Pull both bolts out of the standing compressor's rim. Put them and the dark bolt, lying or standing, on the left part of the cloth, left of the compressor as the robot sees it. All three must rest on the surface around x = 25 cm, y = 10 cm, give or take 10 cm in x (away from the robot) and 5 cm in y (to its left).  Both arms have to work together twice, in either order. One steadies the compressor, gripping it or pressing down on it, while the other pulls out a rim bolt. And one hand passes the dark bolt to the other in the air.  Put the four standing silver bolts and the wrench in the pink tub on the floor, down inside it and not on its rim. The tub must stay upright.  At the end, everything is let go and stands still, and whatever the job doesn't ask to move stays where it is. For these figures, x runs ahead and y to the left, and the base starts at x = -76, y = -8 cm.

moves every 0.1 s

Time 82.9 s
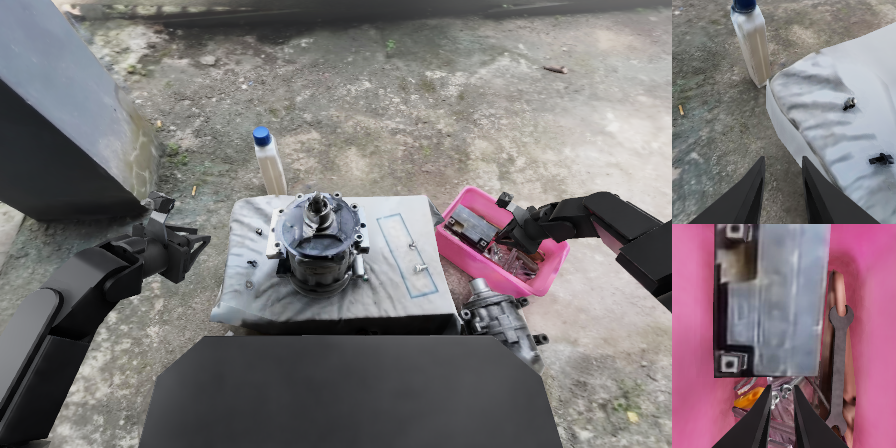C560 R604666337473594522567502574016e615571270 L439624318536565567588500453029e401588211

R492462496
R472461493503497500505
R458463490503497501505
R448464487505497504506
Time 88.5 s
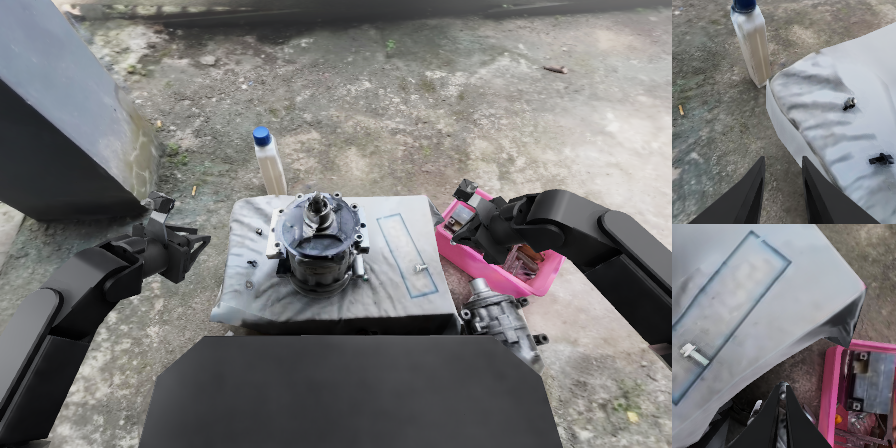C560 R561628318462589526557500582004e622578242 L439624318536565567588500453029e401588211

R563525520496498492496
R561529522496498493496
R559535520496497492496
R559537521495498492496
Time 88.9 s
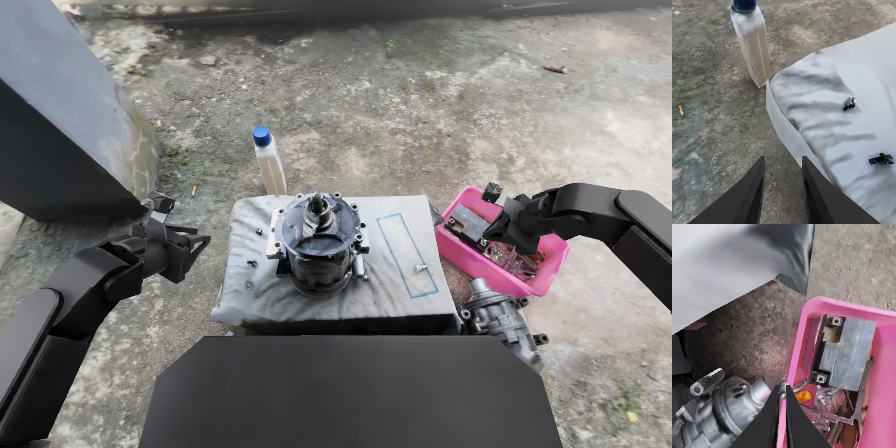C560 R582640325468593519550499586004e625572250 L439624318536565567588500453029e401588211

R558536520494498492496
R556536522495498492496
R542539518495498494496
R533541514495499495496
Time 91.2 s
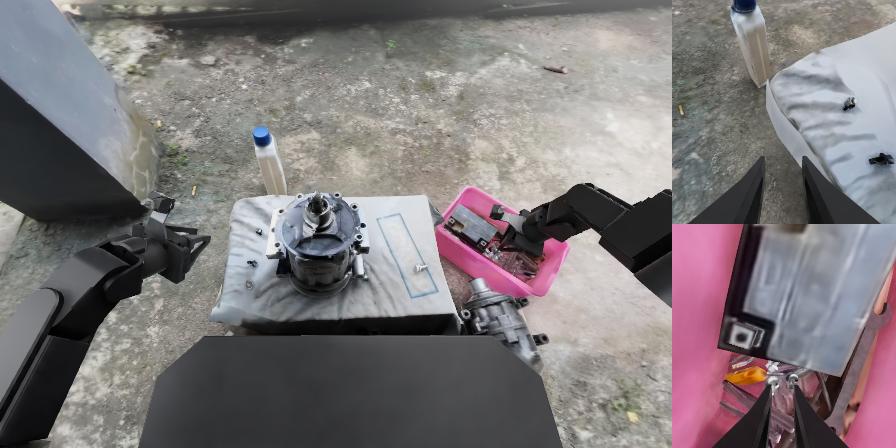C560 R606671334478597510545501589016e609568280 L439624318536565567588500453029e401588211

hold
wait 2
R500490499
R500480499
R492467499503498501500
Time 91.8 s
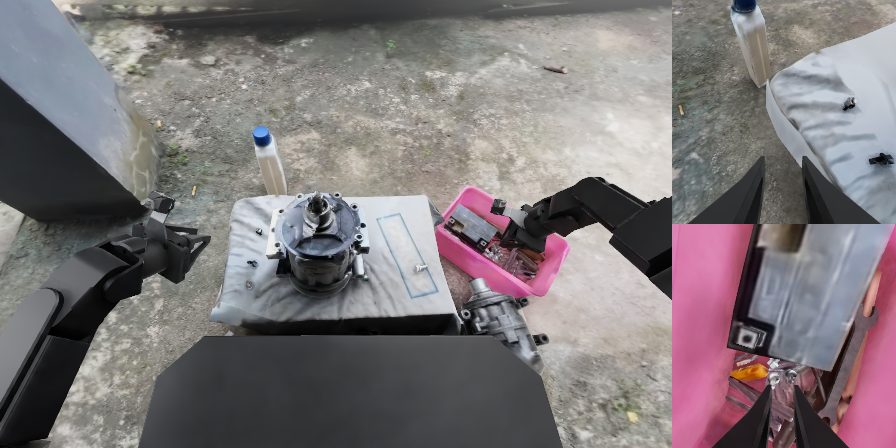C560 R605665334479598508546502589016e613568276 L439624318536565567588500453029e401588211

R487463491
R468464484503497502505
R457465482504497502505
R448466478503495502506
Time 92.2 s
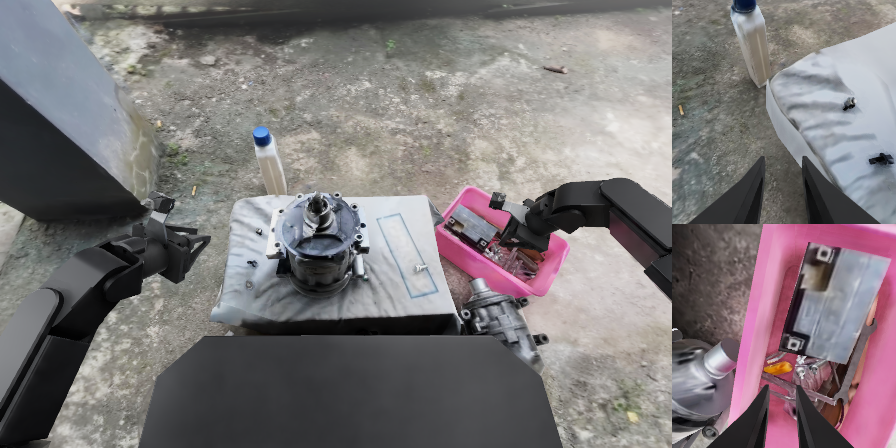C560 R594652327479598508547503588021e621571260 L439624318536565567588500453029e401588211

R446466476503494502500
R448464479504492503505
R449464477503490503500
R450463479503488503500
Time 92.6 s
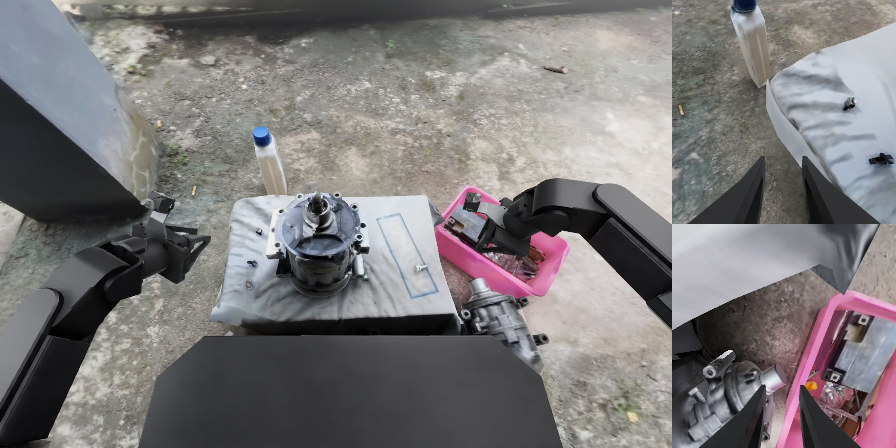C560 R574638320476597507539503592025e622575252 L439624318536565567588500453029e401588211

R449463479504486504500
R447468477503485505500
R443474472502483506500
R442482471502482506500
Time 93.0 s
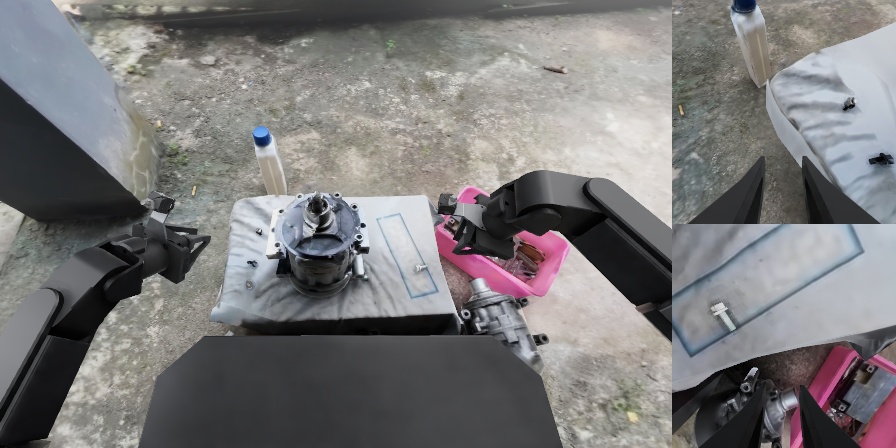C560 R555627312469595505521502598025e620576253 L439624318536565567588500453029e401588211

R444485471502481506500
R457490477502485505500e494501514
R468491485502489504500e498496514
R488495492502493500500
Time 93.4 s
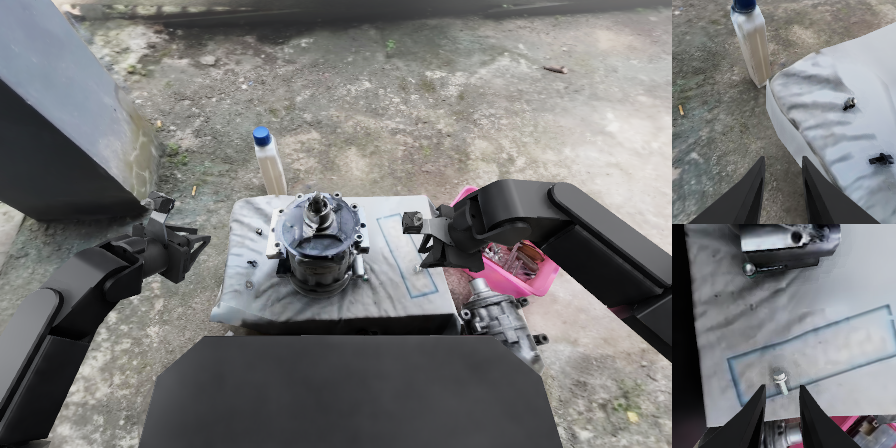C560 R539623305463593500504501600025e617578258 L439624318536565567588500453029e401588211

R497498495
R500500496
R500500496
R500500496
R500500496
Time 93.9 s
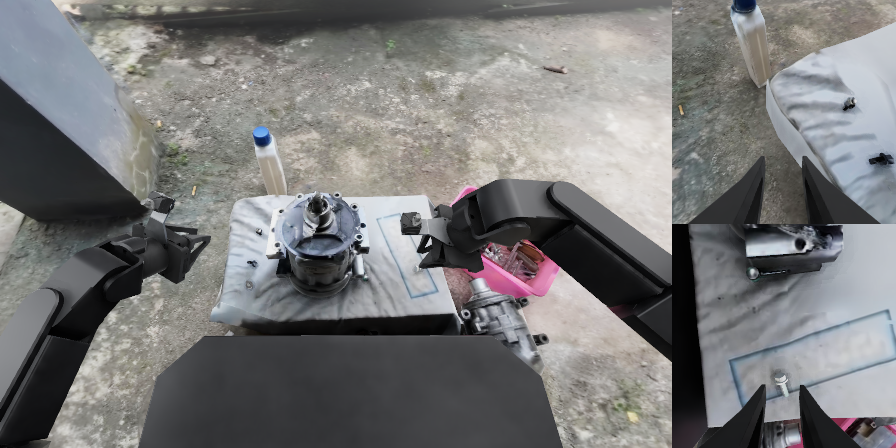C560 R539623304462593500503501600025e617577258 L439624318536565567588500453029e401588211

R500500497
R501501497
R502502498
R501502499
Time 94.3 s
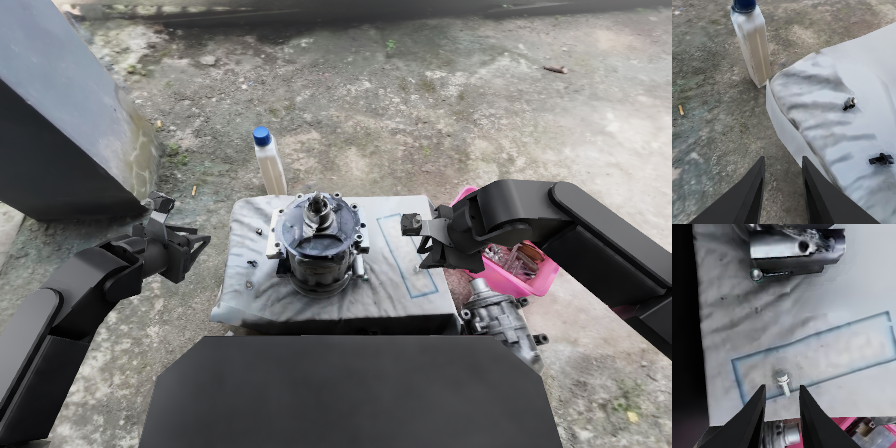C560 R539622304463593501502500600025e617577258 L439624318536565567588500453029e401588211

R501502500
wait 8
R500509499
R501517499
R501525498
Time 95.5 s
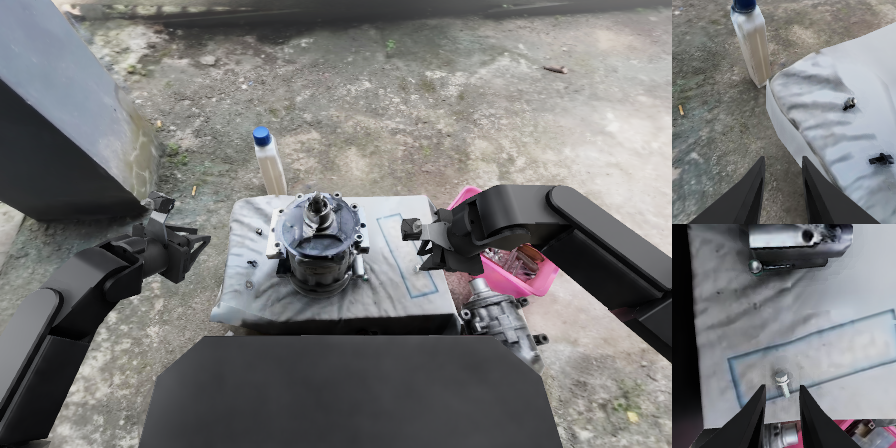C560 R540626304463593502501498600025e617578257 L439624318536565567588500453029e401588211

R500528499
R498521500
R498515500
R499509501
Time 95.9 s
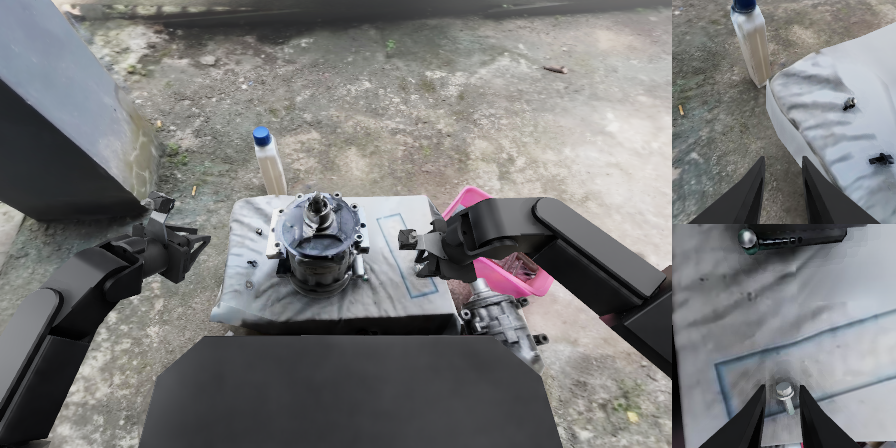C560 R540632303464593501501499600025e616580256 L439624318536565567588500453029e401588211

R498505500
R498503501
R498502501
R498502500
R498502500
R499502500499501501474
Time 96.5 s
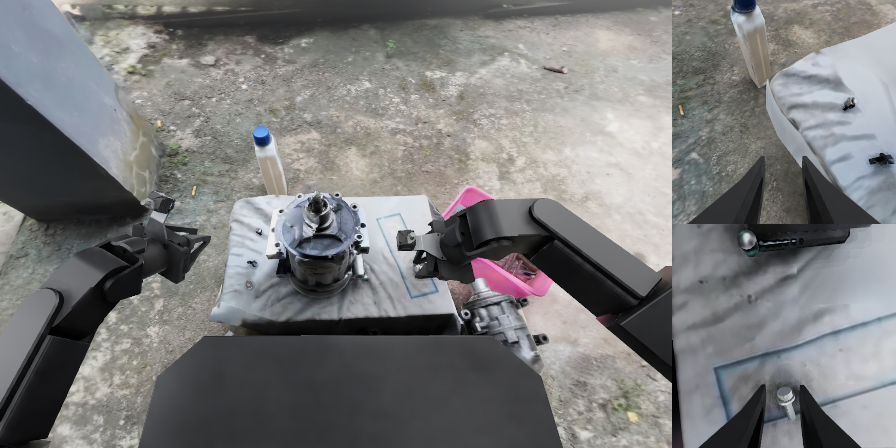C560 R539633303463593500501500600019e615580256 L439624318536565567588500453029e401588211

R500502500499501500474
R501503501500501500487
R501502500500500500488
R502503500500500499488
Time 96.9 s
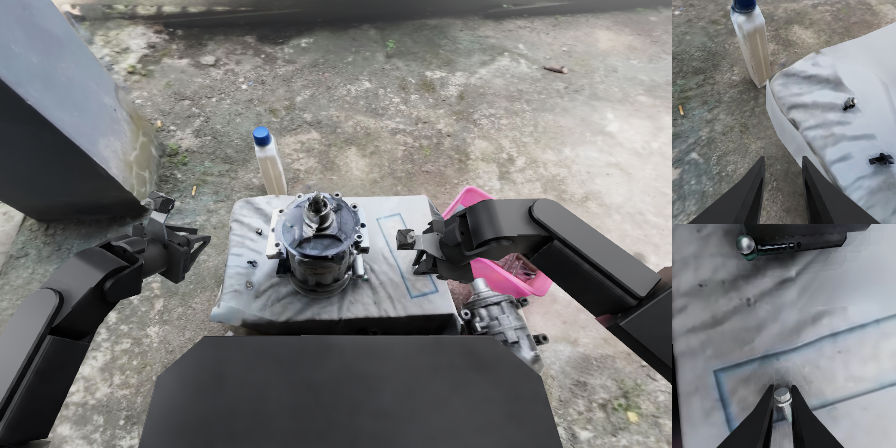C560 R539633304462593501502500600013e615580256 L439624318536565567588500453029e401588211

R501502500
R501502500
R501502500
R501502500
R501502500
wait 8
R502494500
R503487501
R511482504
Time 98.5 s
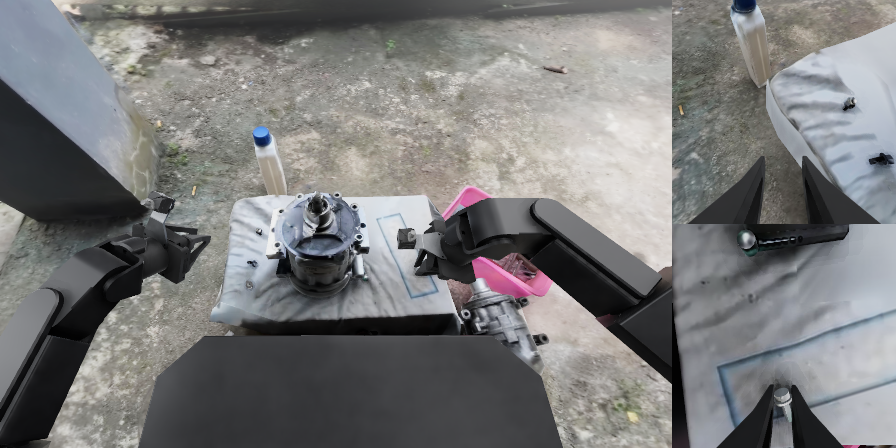C560 R540632303463593498503503600013e616580255 L439624318536565567588500453029e401588211

R520477509
R535482517503500501490
R544487524504502501490
R553500528502508499490
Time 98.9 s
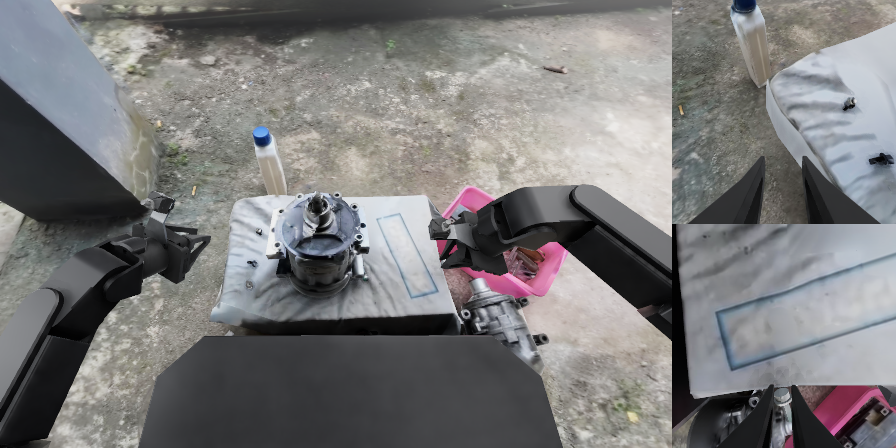C560 R554629306462593499503503600013e622573254 L439624318536565567588500453029e401588211

R556508530502512498490
R553513532501516498490
R551516531500518498490
R549521530500519498490
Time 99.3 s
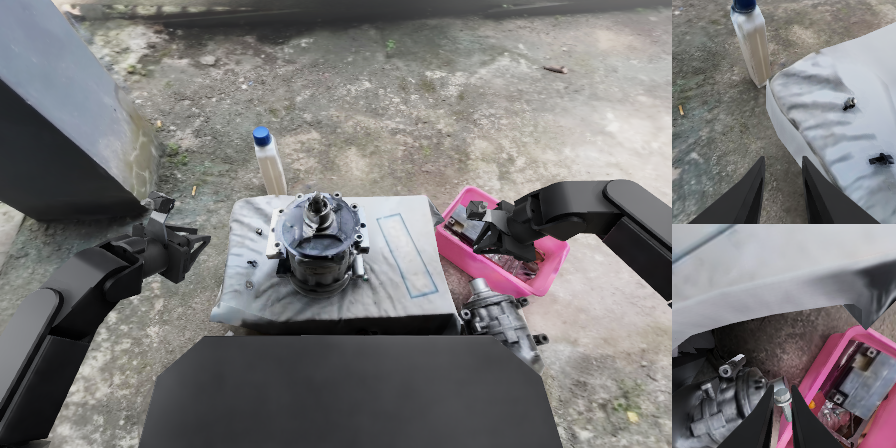C560 R574637317466594507525502597013e625570252 L439624318536565567588500453029e401588211

R549523530500520498490
R546525529500520498490
R543526530501520499490
R536525531502519500490
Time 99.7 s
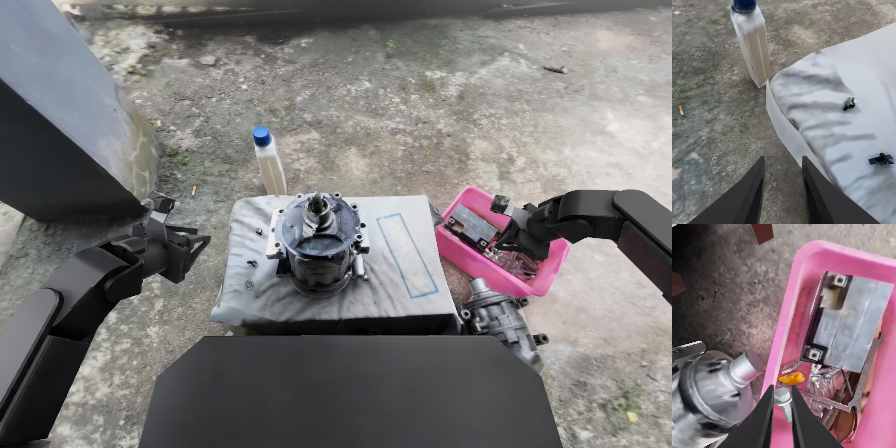C560 R593650325473595514550502586013e624571254 L439624318536565567588500453029e401588211

R536526530501519499490
R527530524500514500490
R519533520501510501490
R508533513500506501490
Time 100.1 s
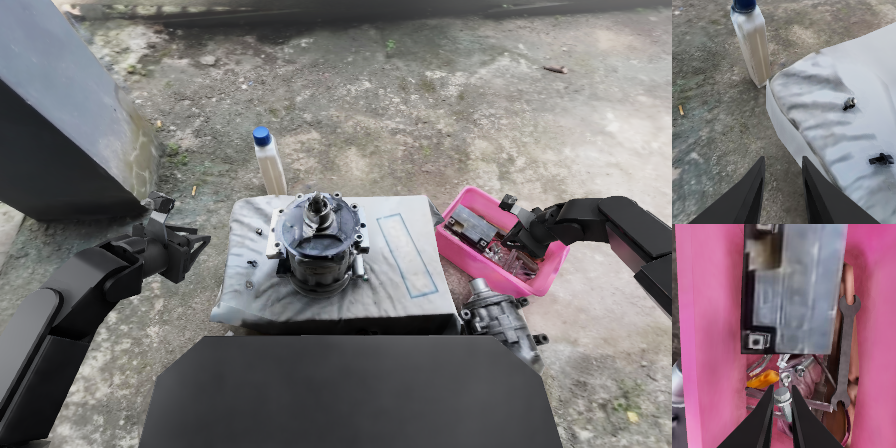C560 R604664332476595519565500576013e618573262 L439624318536565567588500453029e401588211

R501532506
R498522507
R499512508
R500501510
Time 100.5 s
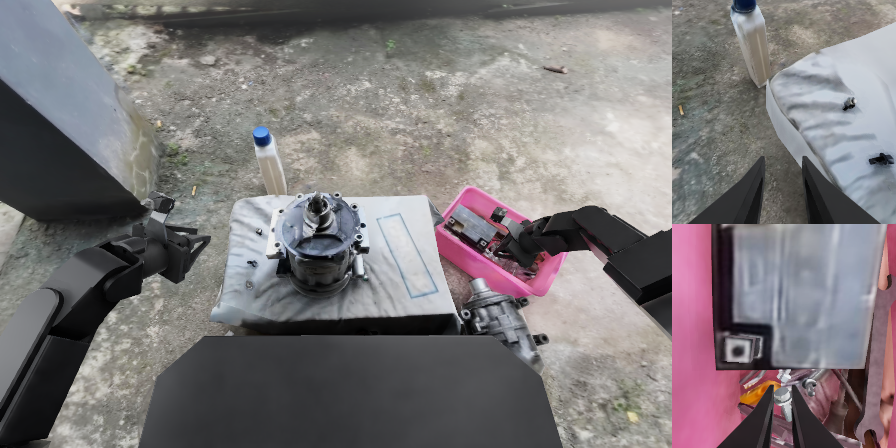C560 R604675331477596518566502575013e612574270 L439624318536565567588500453029e401588211

R499496511
R497493512
R496493513
R495493513503499500514
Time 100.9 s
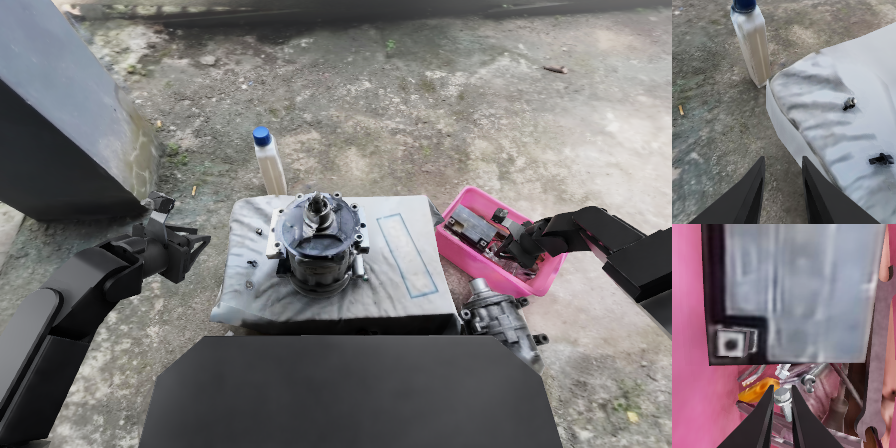C560 R605675331477596518567502574013e612574271 L439624318536565567588500453029e401588211

R495493512503499500511
R494494510502499501509
R495495509
R497497506
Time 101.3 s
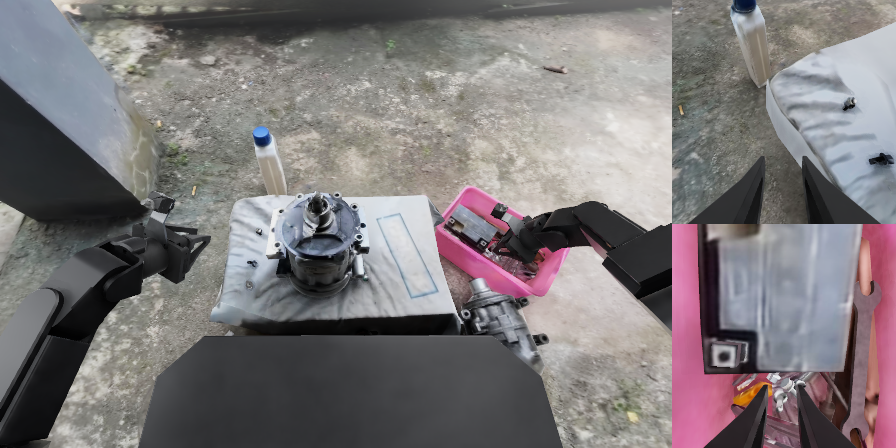C560 R605673334477595519567501575022e612574271 L439624318536565567588500453029e401588211

R497500501
R498502499
R500502499
R501503498
R501503497
R501502498
R501502499
R501502499
R500502499
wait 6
R500492499
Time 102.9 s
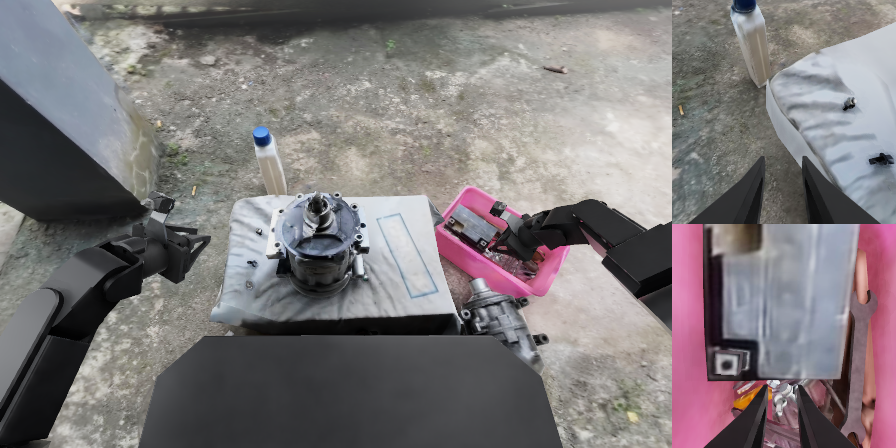C560 R604672334477596519566501575022e612574271 L439624318536565567588500453029e401588211

R501484499
R502469501503499501500
R507459503503500500500
R505451500504499500500
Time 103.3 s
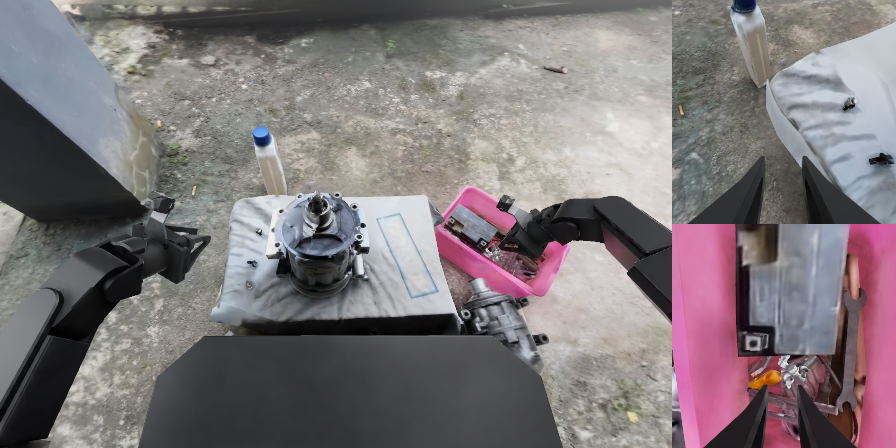C560 R604662332477596517567503574022e619573262 L439624318536565567588500453029e401588211

R500448498504499501500
R499449495504498500500
R501452494503498499500
R500462495503498499500
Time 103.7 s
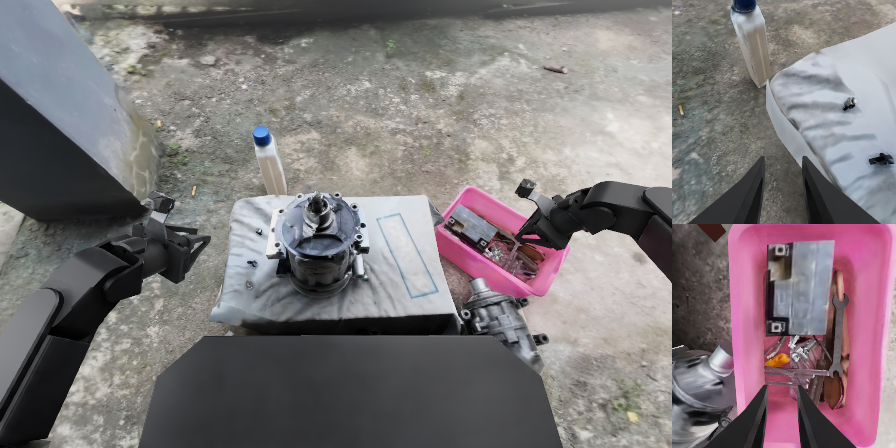C560 R603645328477596518567503574022e626570252 L439624318536565567588500453029e401588211

R501472497503498499500
R501485498
R503493500
R504496501
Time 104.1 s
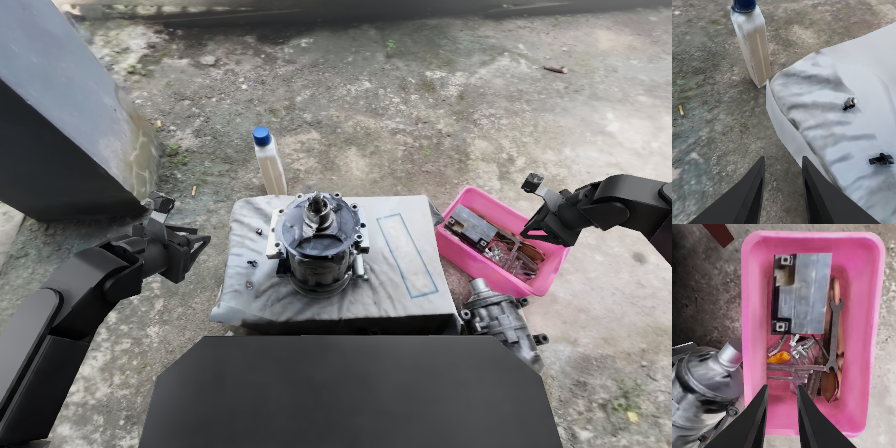C560 R602640328476595519566501576022e628568249 L439624318536565567588500453029e401588211

R504497500
R504496501
R504497501
R504498501
R502499500
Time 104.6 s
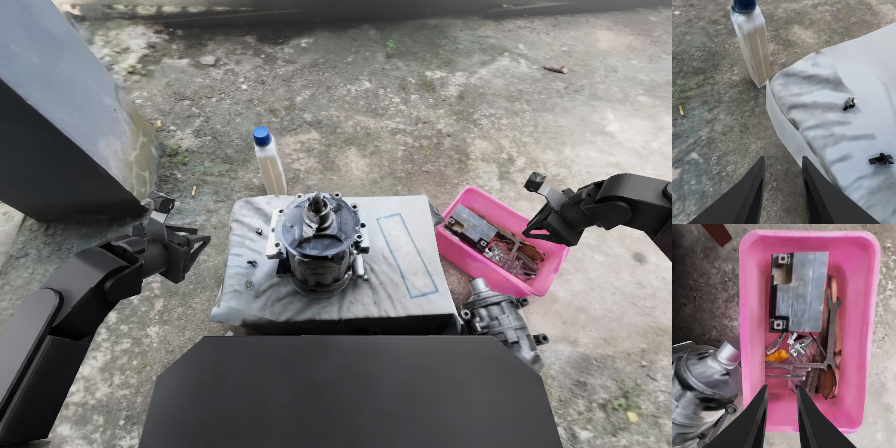C560 R603639328477595519566501575022e628568249 L439624318536565567588500453029e401588211

hold
hold
hold
hold
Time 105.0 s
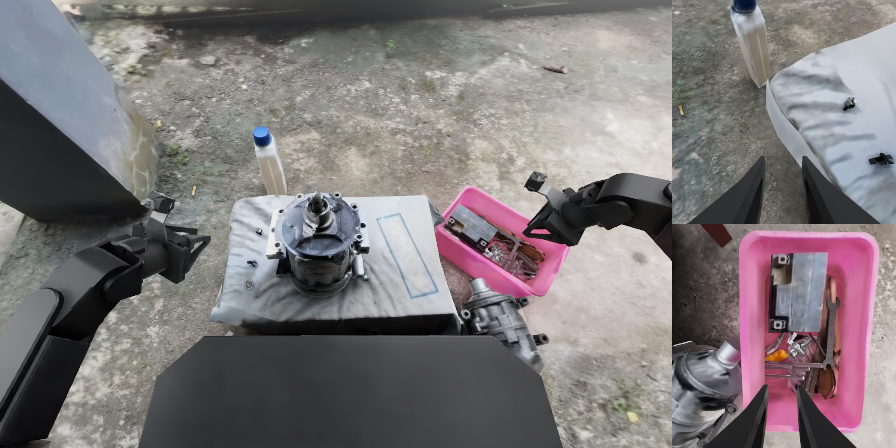C560 R603639328477595519566501575022e629568248 L439624318536565567588500453029e401588211

hold
hold
hold
hold
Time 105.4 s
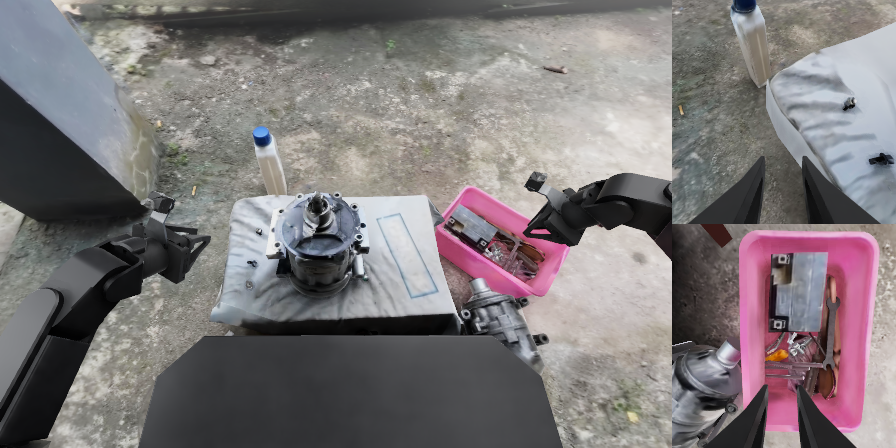C560 R603639328477595519566501575022e629568248 L439624318536565567588500453029e401588211

hold
hold
hold
hold
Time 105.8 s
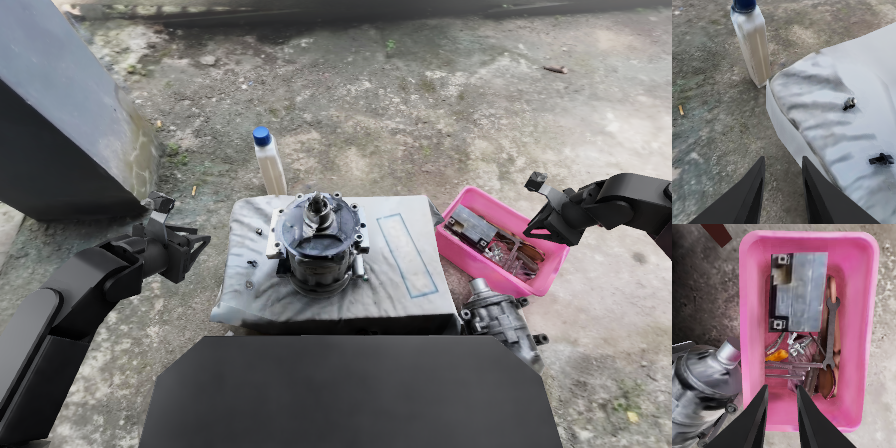C560 R603639328477595519566501575022e629568248 L439624318536565567588500453029e401588211

done
